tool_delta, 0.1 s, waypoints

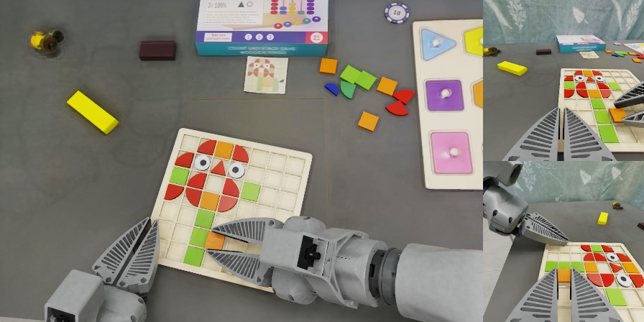R -86 594 52, -80 57 19, 23 0 97, 22. L -194 604 74, 20 58 79, 97 0 -25, 6. Camera 623, -9 96 28, 100 9 0

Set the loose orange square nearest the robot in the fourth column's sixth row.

R497501500499499500495 L500500499499500500496
